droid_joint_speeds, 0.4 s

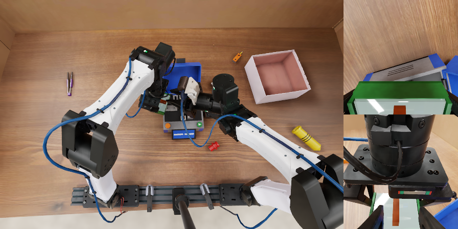R joints 26 86 44 17 -42 -18, 316 24 195, 32 89 -31, 94 -34 1, 35. L joints -27 114 97 -76 -1 -98, 330 86 125, -3 2 -100, 95 -32 -3, 78. Camera 63 31 787, 31 -1 -95, -1 -100 0

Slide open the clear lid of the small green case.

[0.00, -0.01, 0.00, 0.00, 0.02, 0.00, 0.64, 0.01, 0.01, 0.01, -0.01, 0.00, 0.00, 0.25]
